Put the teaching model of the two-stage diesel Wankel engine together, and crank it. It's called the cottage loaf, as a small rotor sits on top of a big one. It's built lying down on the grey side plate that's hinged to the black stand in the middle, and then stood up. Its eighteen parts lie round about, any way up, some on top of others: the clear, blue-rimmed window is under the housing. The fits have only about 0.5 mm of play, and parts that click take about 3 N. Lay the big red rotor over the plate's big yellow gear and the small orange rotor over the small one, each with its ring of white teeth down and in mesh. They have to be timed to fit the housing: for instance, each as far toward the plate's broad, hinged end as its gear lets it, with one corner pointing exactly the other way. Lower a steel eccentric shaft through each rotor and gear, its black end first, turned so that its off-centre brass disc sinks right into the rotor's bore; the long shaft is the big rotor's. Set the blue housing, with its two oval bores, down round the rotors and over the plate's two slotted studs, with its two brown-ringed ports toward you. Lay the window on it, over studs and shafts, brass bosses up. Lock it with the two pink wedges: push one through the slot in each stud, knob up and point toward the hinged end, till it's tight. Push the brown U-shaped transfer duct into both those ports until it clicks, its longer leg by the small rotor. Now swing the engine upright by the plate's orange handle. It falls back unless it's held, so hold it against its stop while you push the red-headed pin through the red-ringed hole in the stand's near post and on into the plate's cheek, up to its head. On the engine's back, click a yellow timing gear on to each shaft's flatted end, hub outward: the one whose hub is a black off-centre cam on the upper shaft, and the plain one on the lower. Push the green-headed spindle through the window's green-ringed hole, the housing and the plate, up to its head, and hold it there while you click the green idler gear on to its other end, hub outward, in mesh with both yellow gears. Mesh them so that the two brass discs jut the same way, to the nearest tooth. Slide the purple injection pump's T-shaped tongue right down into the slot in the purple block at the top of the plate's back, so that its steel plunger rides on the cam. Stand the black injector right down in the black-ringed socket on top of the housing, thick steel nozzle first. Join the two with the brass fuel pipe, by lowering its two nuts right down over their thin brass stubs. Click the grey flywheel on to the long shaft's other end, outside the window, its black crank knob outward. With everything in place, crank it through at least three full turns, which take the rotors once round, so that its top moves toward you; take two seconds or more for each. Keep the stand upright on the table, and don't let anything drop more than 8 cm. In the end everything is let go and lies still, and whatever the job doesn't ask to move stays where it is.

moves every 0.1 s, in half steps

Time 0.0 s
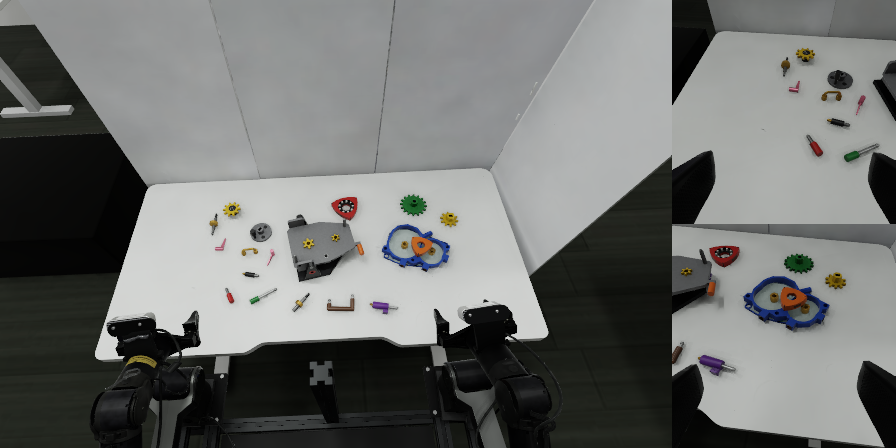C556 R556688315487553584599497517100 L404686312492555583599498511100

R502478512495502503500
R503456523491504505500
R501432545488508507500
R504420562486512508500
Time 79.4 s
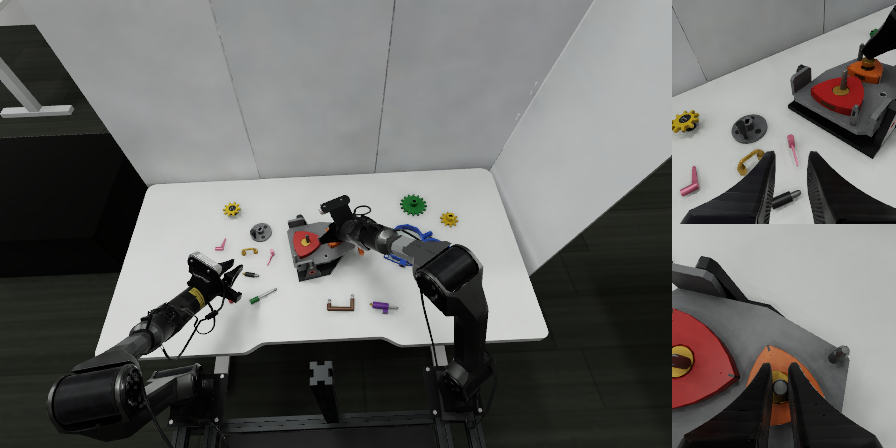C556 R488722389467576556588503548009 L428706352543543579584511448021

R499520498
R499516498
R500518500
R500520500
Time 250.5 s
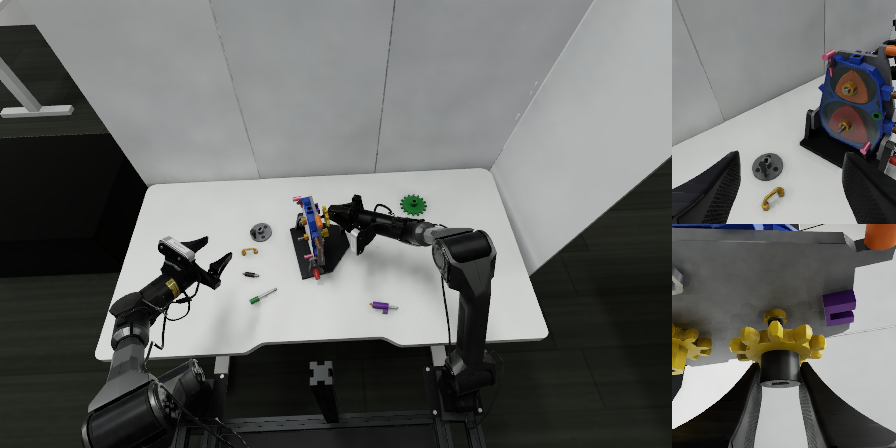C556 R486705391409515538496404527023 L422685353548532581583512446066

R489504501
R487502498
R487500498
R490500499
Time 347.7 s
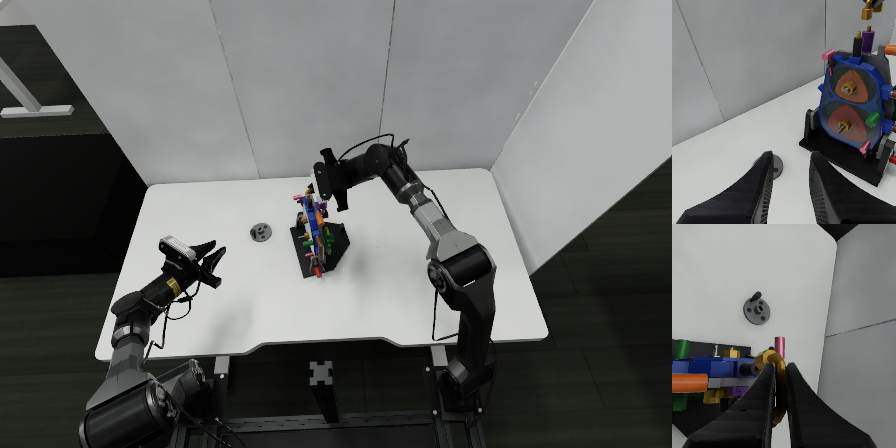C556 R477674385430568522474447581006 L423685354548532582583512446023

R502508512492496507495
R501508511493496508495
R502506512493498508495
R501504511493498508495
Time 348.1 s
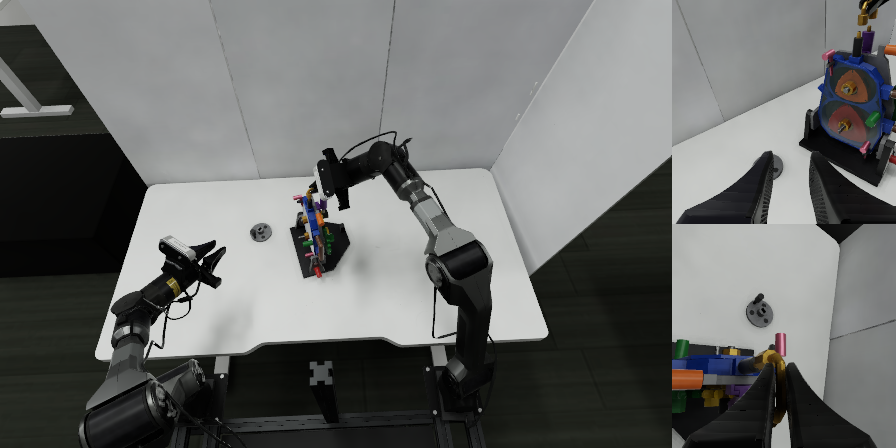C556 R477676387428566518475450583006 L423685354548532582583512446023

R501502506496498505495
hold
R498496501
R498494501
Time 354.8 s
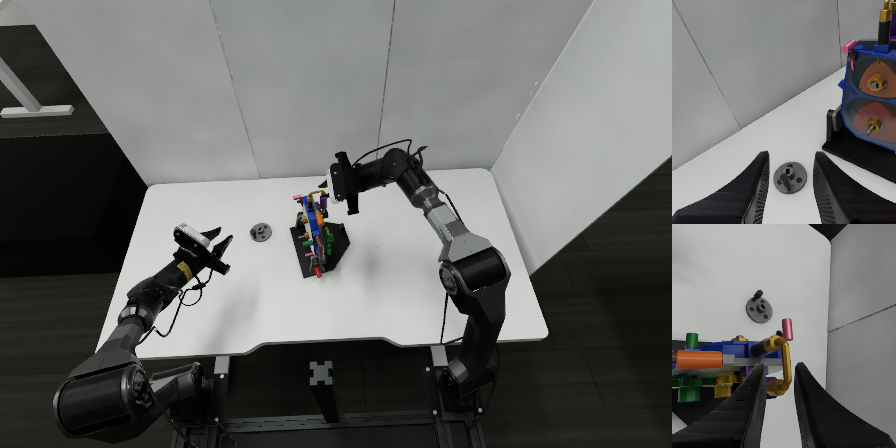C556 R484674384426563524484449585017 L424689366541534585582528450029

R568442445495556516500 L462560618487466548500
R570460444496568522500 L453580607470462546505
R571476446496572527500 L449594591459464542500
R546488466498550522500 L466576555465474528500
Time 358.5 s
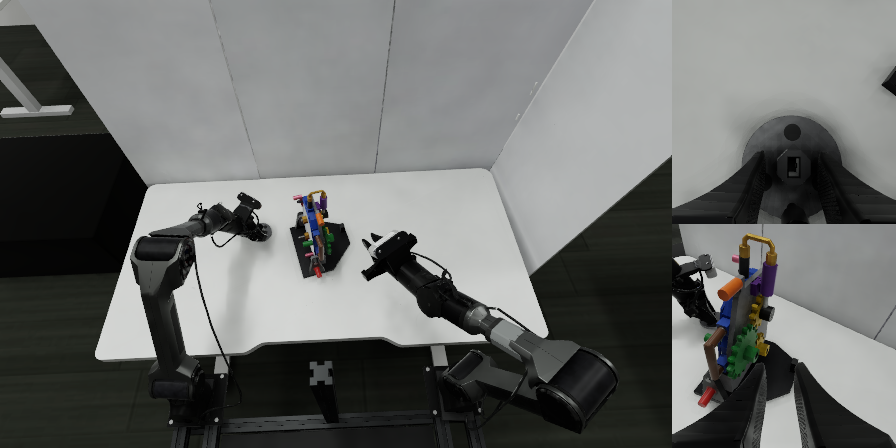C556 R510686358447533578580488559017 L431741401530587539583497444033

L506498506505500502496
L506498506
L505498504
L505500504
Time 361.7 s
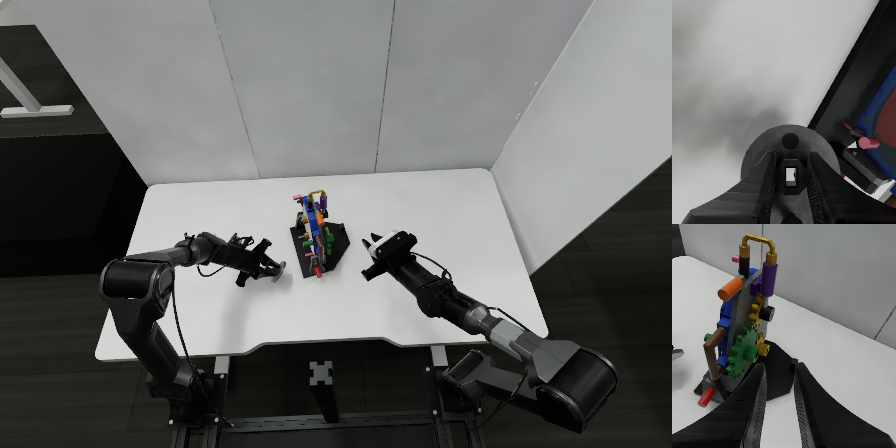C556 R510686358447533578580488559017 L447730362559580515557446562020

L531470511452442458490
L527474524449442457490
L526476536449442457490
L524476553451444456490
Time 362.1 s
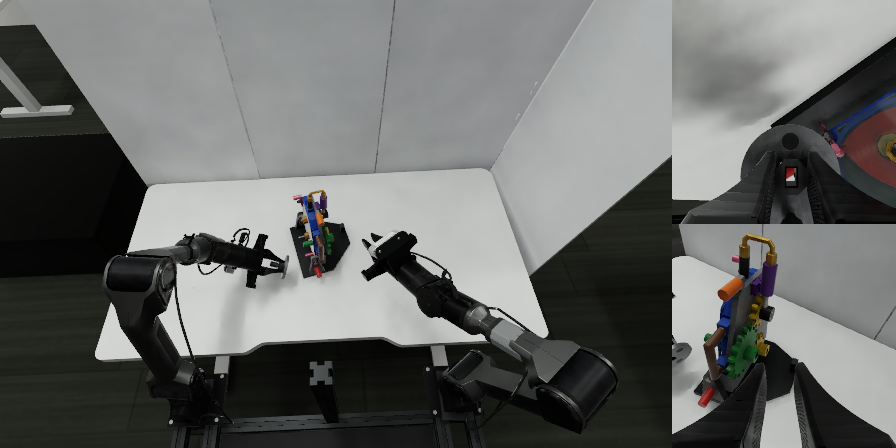C556 R510686358447533578580488559017 L452728364570570515518463591020

L522474566453444455490
L516476576456448456490
L513478579458452457490
L521482577466460462490
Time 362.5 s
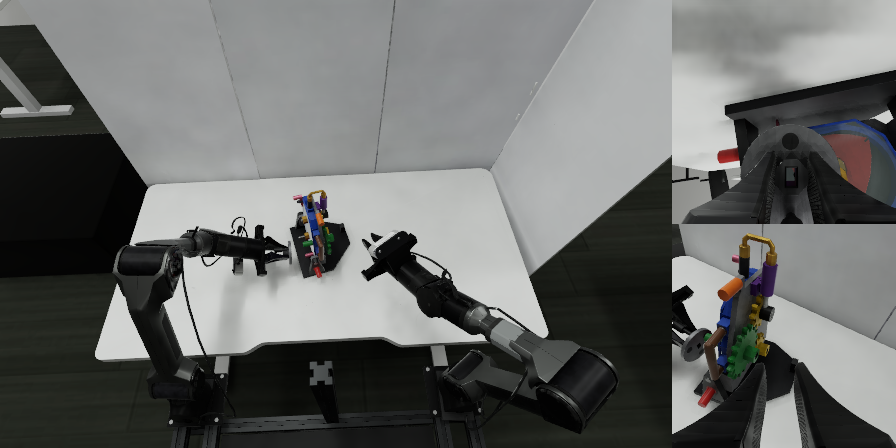C556 R510686358447533578580488559017 L454728374578560520485488598020

L530482572470466466490
L523482551483480477490
L516480530494490485490
L510480515501498490490
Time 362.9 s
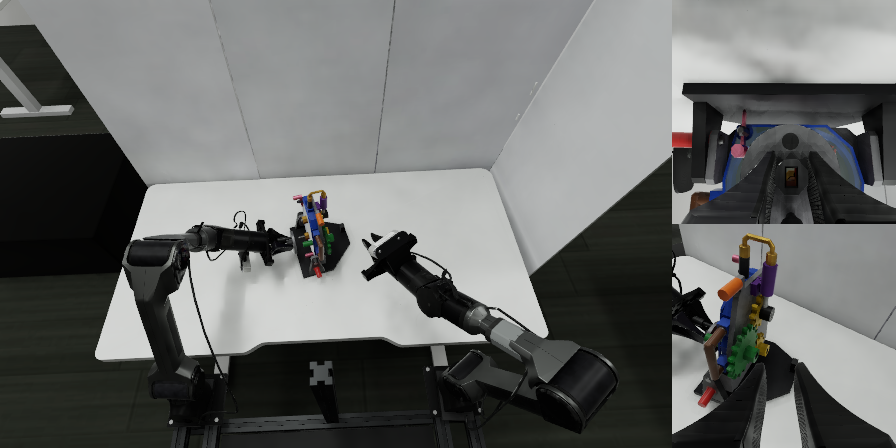C556 R510686358447533578580488559017 L456729380580556523472500596020

L508480511502500492490
L508482511502500492490
L507480510502500492490
L507484508503500494490
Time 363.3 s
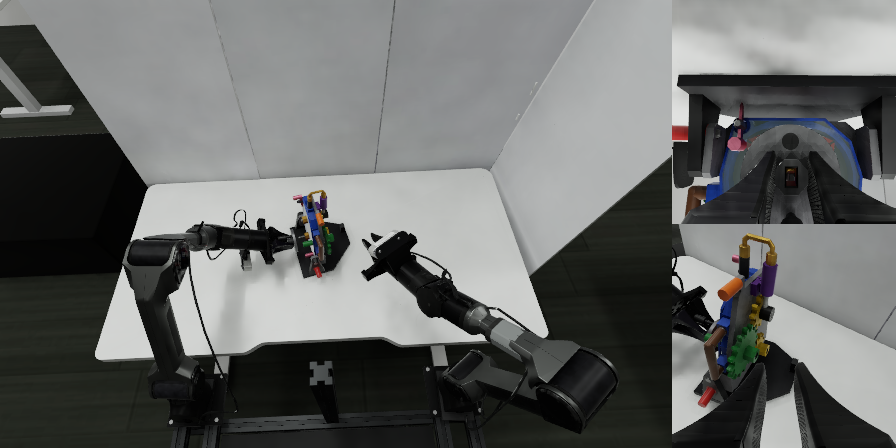C556 R510686358447533578580488559017 L457727381581554524472501596020

L503490505
L502494504
hold
hold
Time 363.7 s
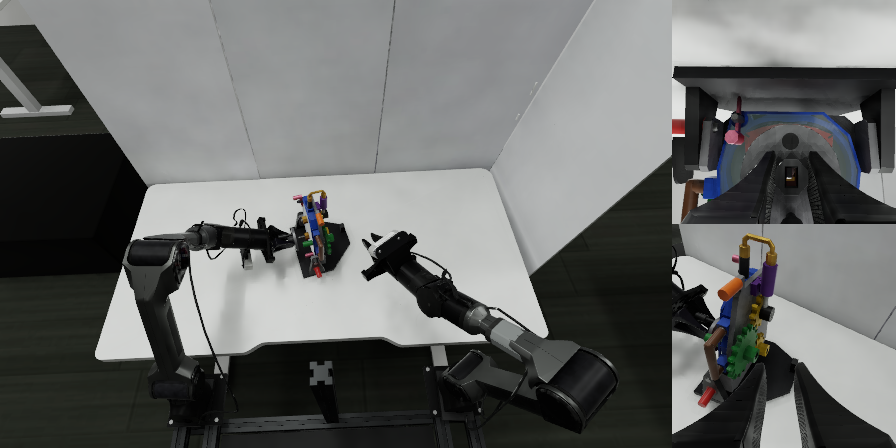C556 R510686358447533578580488559017 L458726382582553524471501596020

hold
L501498502
L504498503
L506498503
L508500502
L508500502
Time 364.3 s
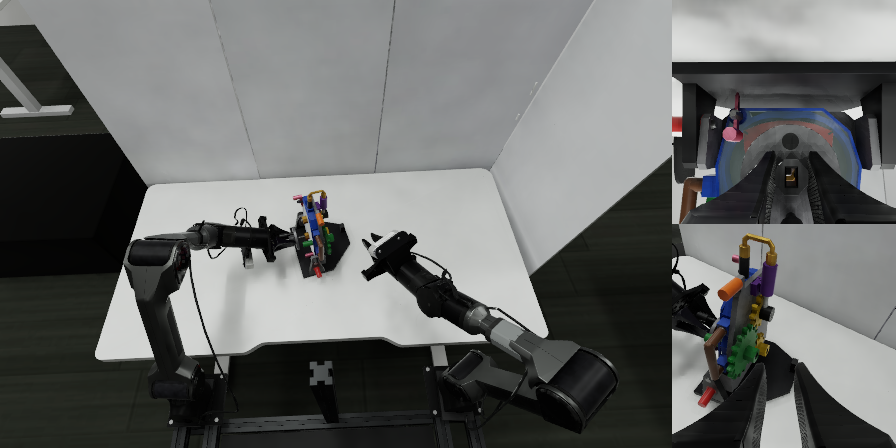C556 R510686358447533578580488559017 L459726382582552524472500596020

L508502502
L508504502
L506504503
L509506504
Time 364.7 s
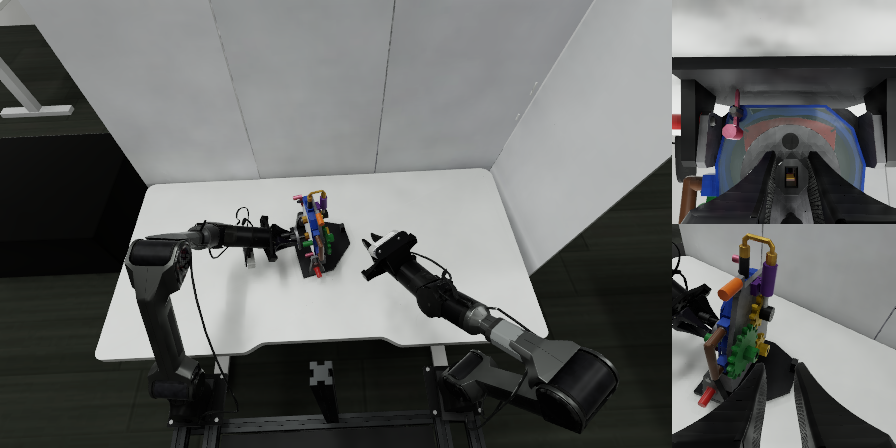C556 R510686358447533578580488559017 L460725382582552524473499596020

L514506506
L517504507
L516504505
L515502503
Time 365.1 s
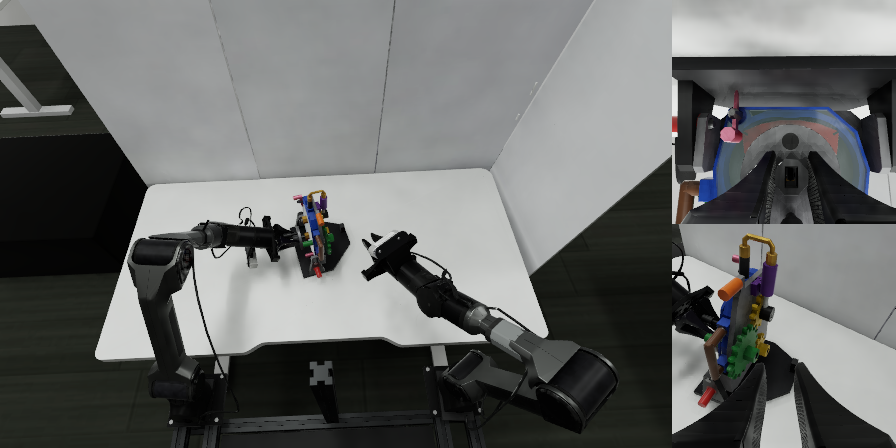C556 R510686358447533578580488559017 L461726382582552523473500596020

L506500506
L502500504
hold
hold
hold
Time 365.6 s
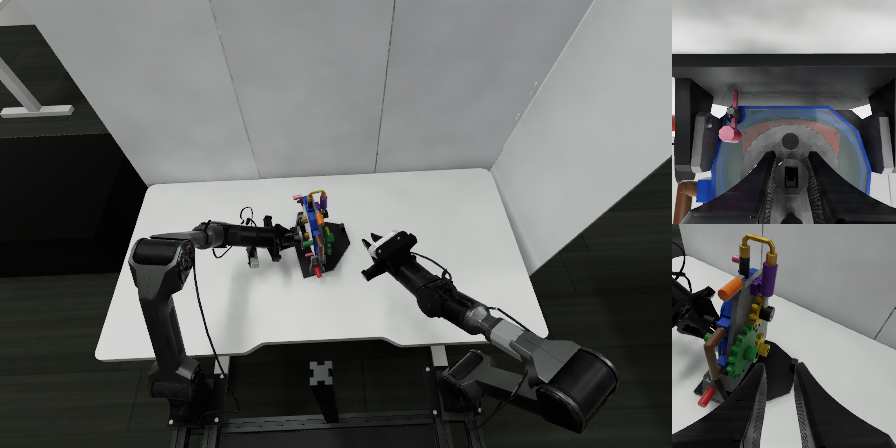C556 R510686358447533578580488559017 L462726383582552524472500596020

hold
hold
hold
L504500503
L511500503
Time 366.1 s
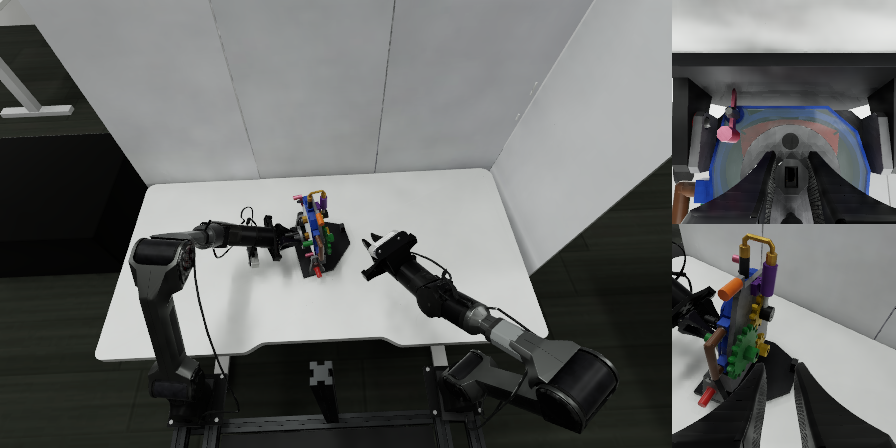C556 R510686358447533578580488559017 L462726383582553524472500596020

L508500502500498500490
L513500502
L515502503
L513502502
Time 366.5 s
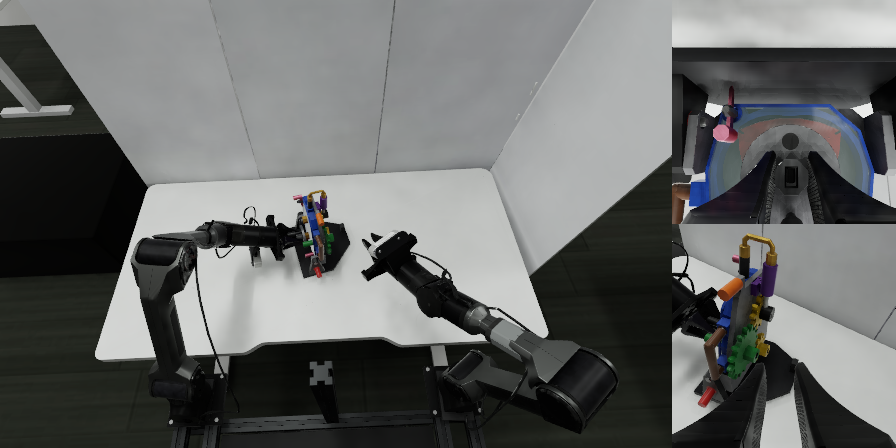C556 R510686358447533578580488559017 L464726383581553525471500596020

L507500501
L507500501
L507500501
L507500501
L507500501
L507500501
L507500501
L507500501
L504500500
L500500500
L500500500500500500514
L500500500500500500512
L500500500500500500509
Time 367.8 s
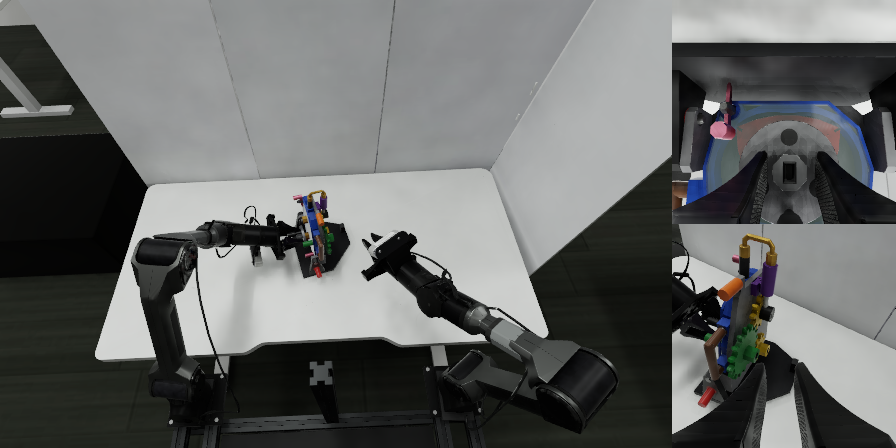C556 R510686358447533578580488559017 L464726384581552525471500596031

L496504497
L496504497
L496504497
L483492493
L469480489
L459466483498502505500
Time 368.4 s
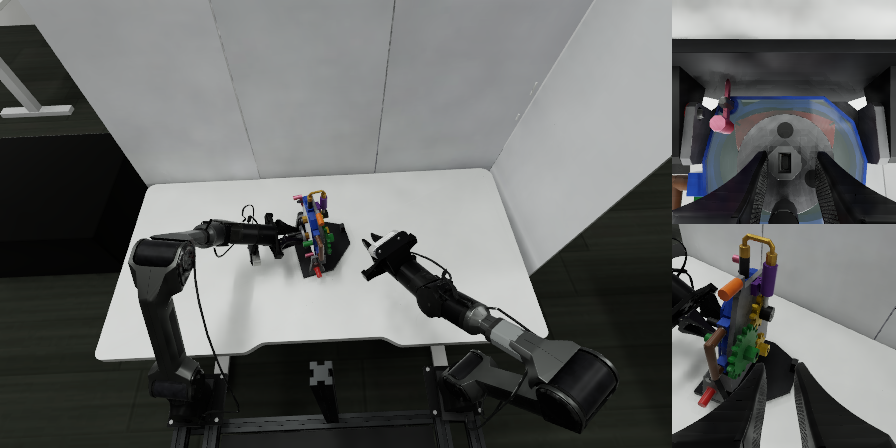C556 R510686358447533578580488559017 L462724384581553526470499595031

L454458477495504507500
L457456475492504511500
L462454475491502514500
L474470482494502510500
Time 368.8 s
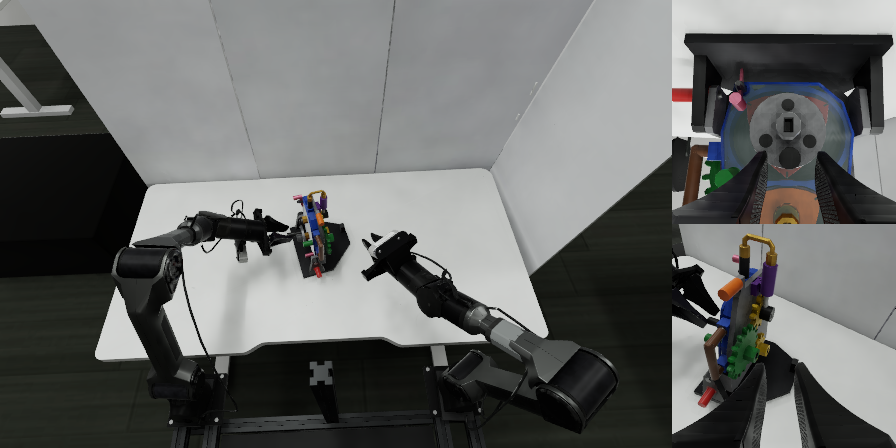C556 R510686358447533578580488559017 L456716381578558524471500596031

L485482490498502505500
L493494495
L494496497
L494496497
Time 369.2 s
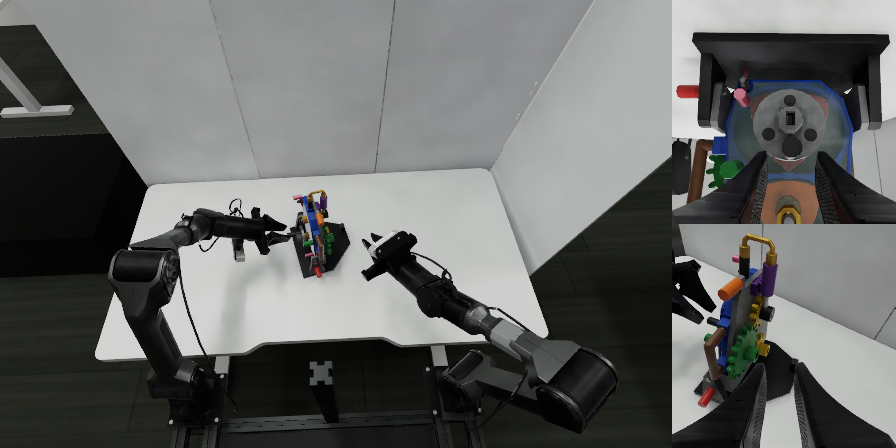C556 R510686358447533578580488559017 L455715381577559523471501596031

L494498497
L496498497
hold
hold
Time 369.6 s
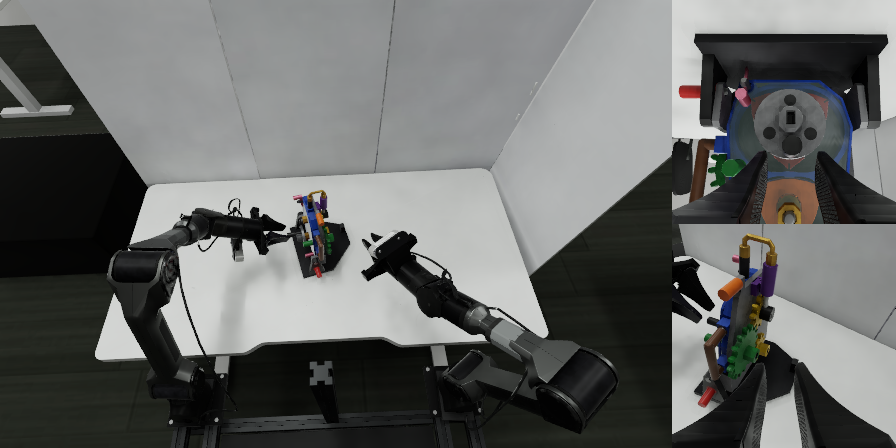C556 R510686358447533578580488559017 L455715380577559523471500596031

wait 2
L508508502
L516512505
L520516507
L521520509
L520520512
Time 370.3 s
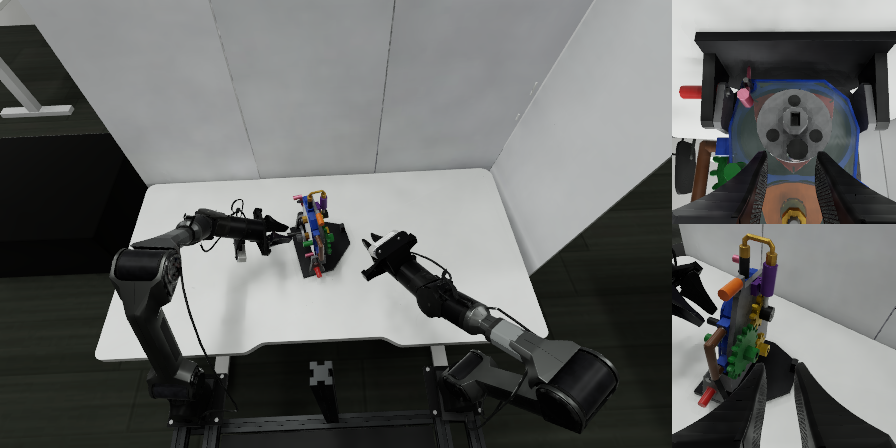C556 R510686358447533578580488559017 L457716380578559522473501596031

L518520513
L513516511
L513516511
L516516512
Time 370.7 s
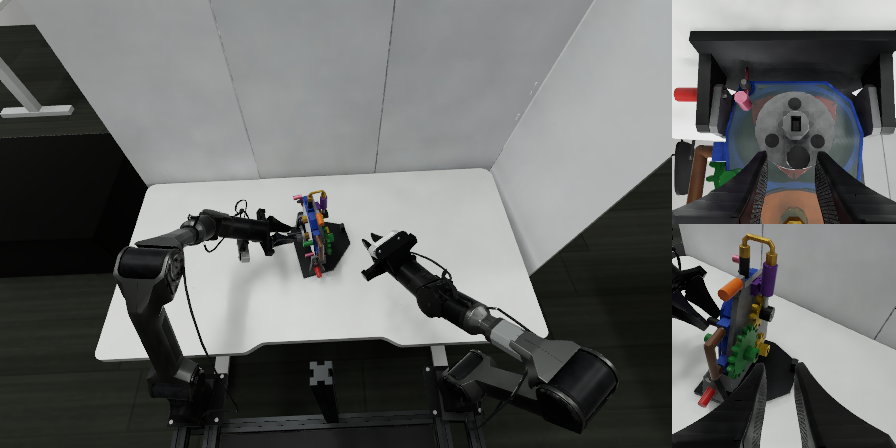C556 R510686358447533578580488559017 L459717381578559522473501596031

L513514511
L507512510
L505510509498496501493
L505510509498496501493
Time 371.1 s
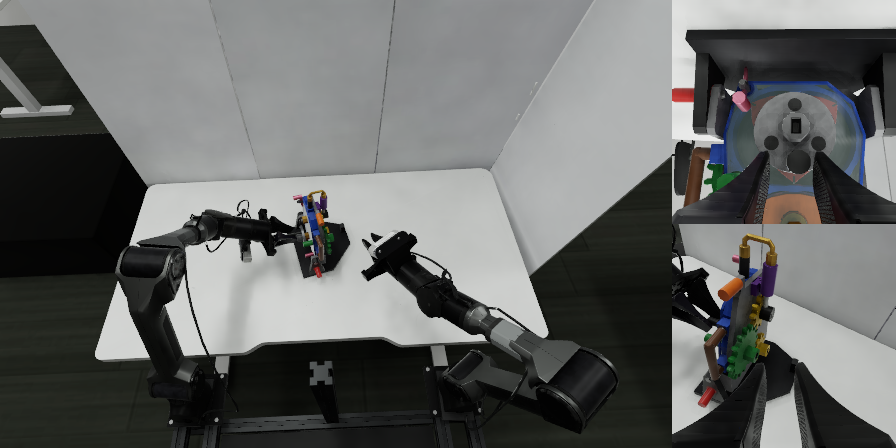C556 R510686358447533578580488559017 L460718381578559522473500596026

L505510509
L504510507
L503508505
L502504504
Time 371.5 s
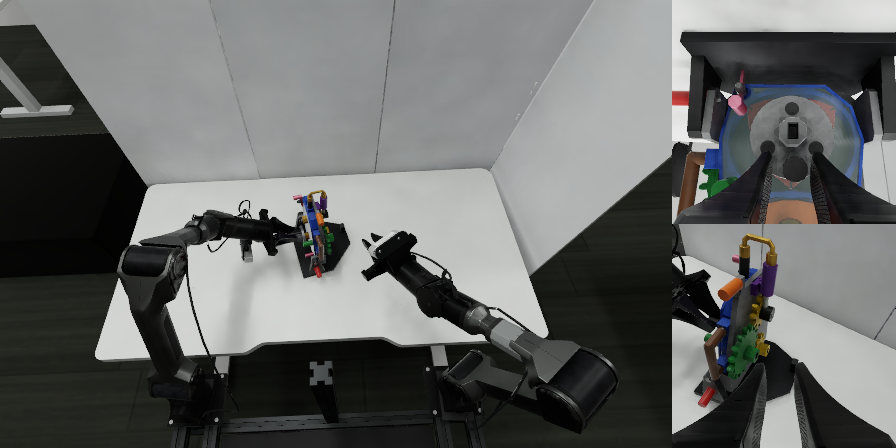C556 R510686358447533578580488559017 L460719382577559523472501596025

L501502502500500500476
L501500502500500500476
L500500500500500500488
L500500500500500500488
L500500500500500500488
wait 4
L502500492
L504502486
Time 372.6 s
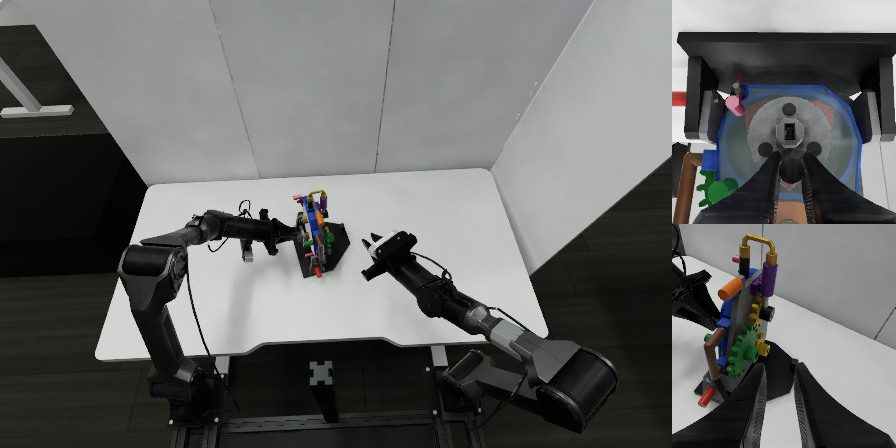C556 R510686358447533578580488559017 L460719382577559523471501596014

L507508476
L512516464
L513528461
L511538462
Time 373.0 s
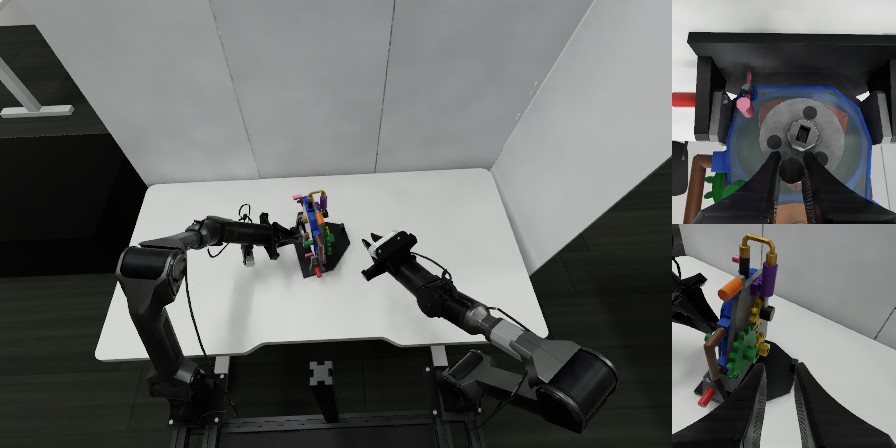C556 R510686358447533578580488559017 L461720379578558525470500595014

L509548470
L506558478
L502562495
L498562508
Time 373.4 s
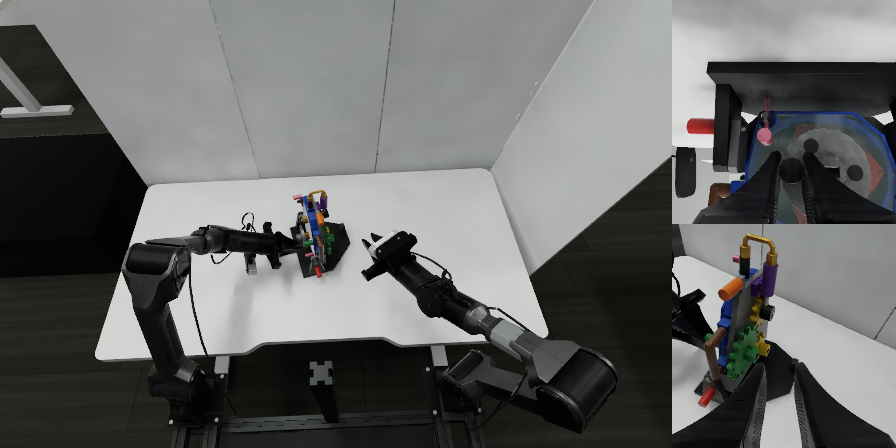C556 R510686358447533578580488559017 L462727376578559522472501596014

L491544525
L488528533
L486514537
L487504539
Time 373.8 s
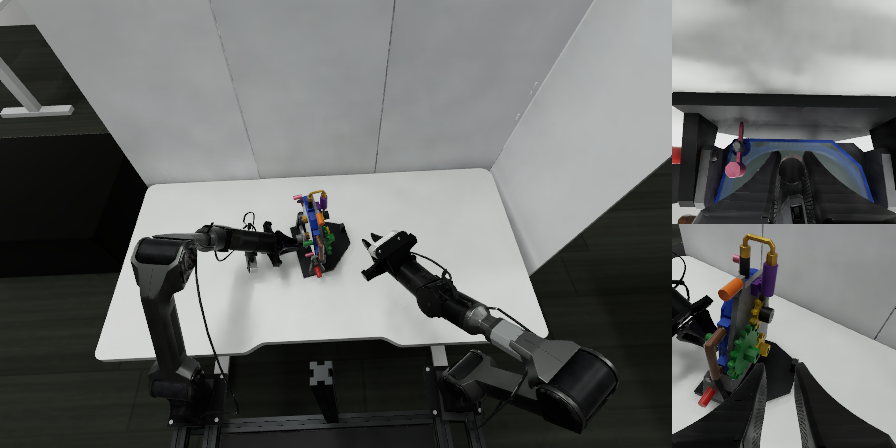C556 R510686358447533578580488559017 L460732382577560524470501595014

L488492536
L490484533
L492476523
L493470520
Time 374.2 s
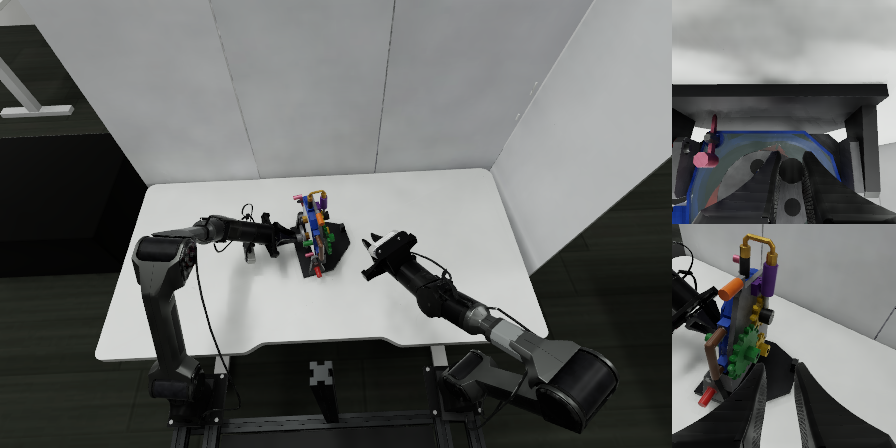C556 R510686358447533578580488559017 L458730387577560523472500596014

L495462512
L497454506
L501450497
L504446486
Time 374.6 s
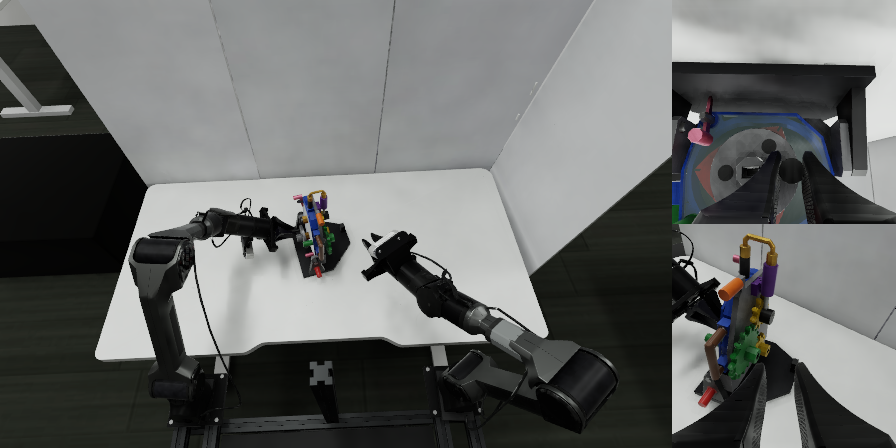C556 R510686358447533578580488559017 L458725389576560523470501596014

L508454473
L511462462
L513476457
L513488452
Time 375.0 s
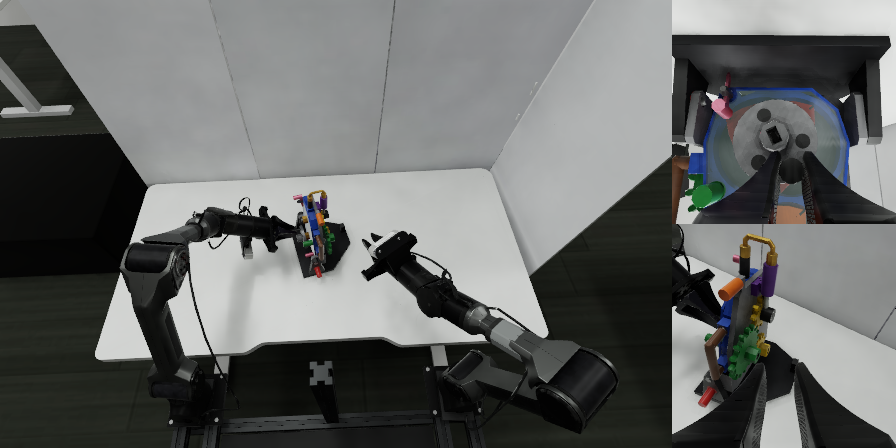C556 R510686358447533578580488559017 L459720385577560523471500596014

L513504452
L514514454
L512526459
L511538465
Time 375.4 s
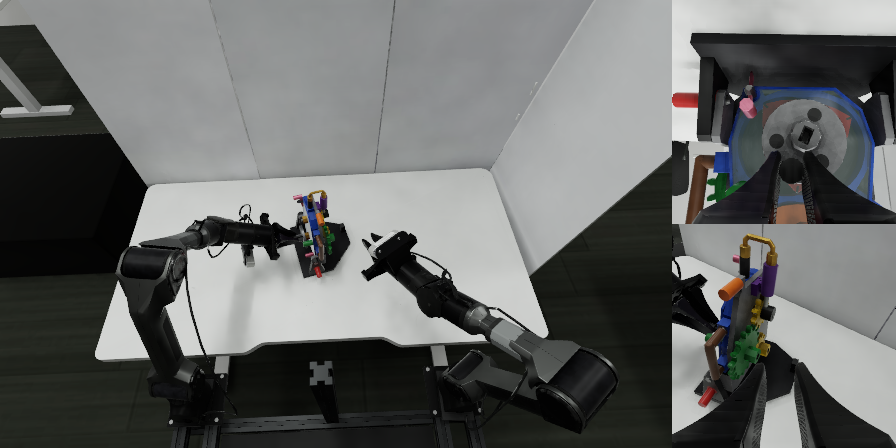C556 R510686358447533578580488559017 L461720379578558524470500595014

L508548473
L504554482
L501558497
L497556511
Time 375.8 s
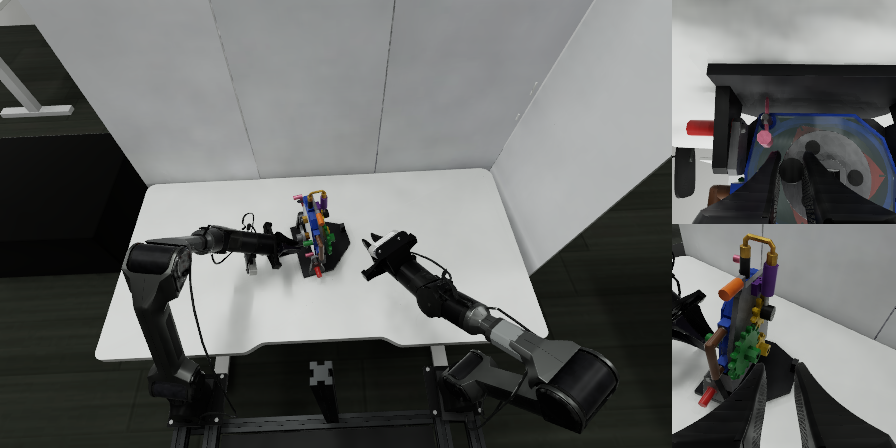C556 R510686358447533578580488559017 L462727376578559522472502596014

L491540525
L488528532
L486514537
L487504539
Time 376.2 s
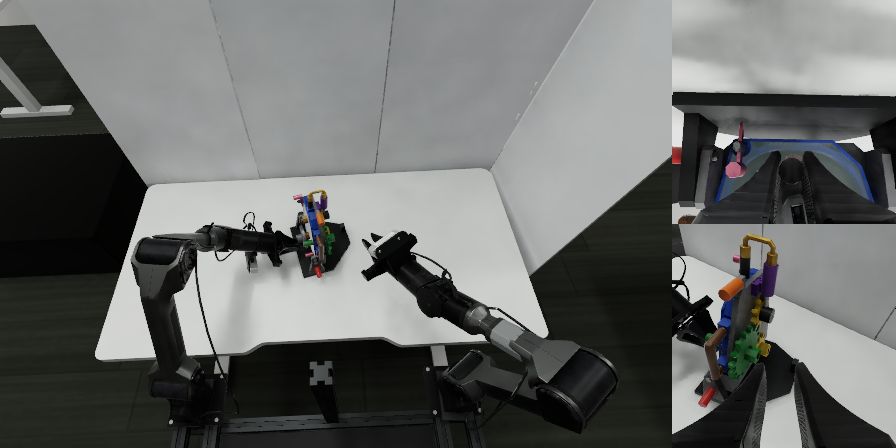C556 R510686358447533578580488559017 L460732382577560524470500595014

L488492536
L489484531
L492476523
L493470520
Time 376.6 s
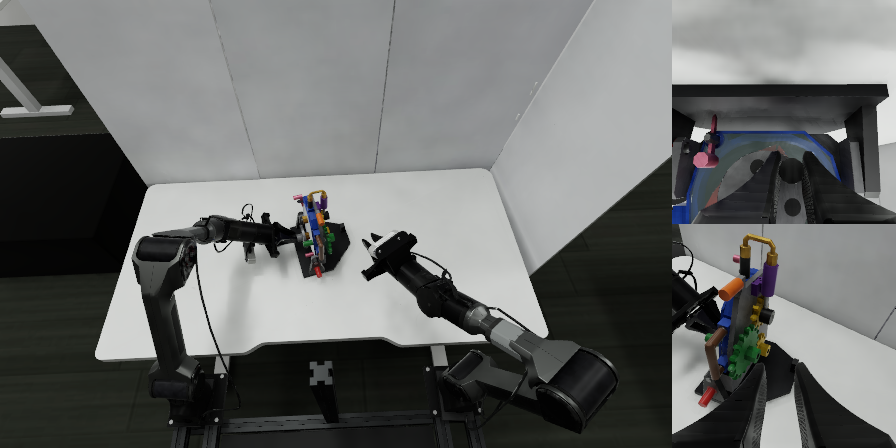C556 R510686358447533578580488559017 L459730387577560523471500596014

L495462512
L497456506
L497462504
L498470501
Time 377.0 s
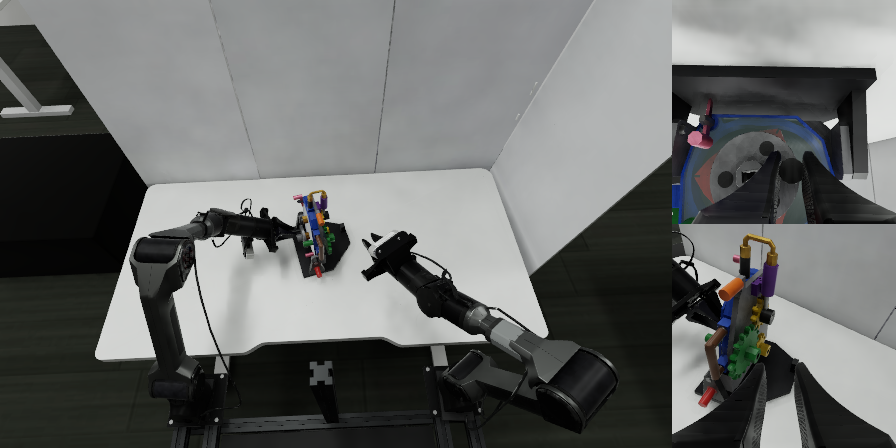C556 R510686358447533578580488559017 L458726389576560523471501596014

L500480500
L500484500
L499484498
L499484498
